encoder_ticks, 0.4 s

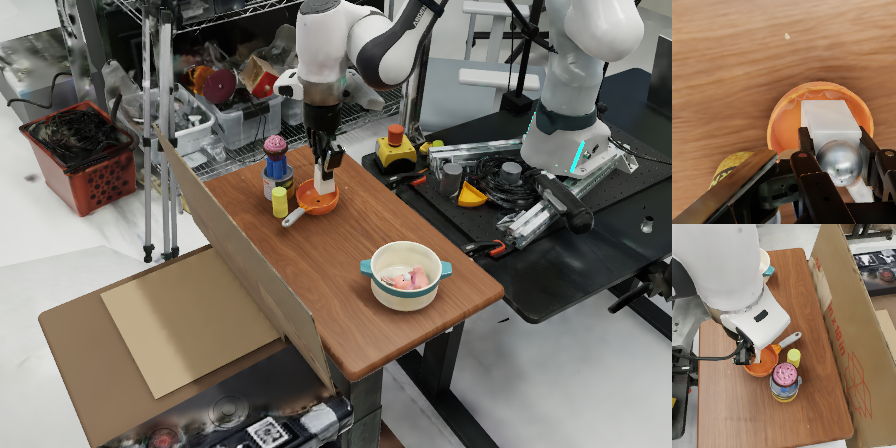R joints -18 17 6 -128 -3 145 -6, 530 -114 85, -1 1 -100, 7 100 1, 30. Camera 1020 811 854, -37 -66 -66, -88 48 1
1840,2241,2114,586,2015,3692,1980,30

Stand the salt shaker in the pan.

1845,2289,2107,598,2001,3736,1989,0
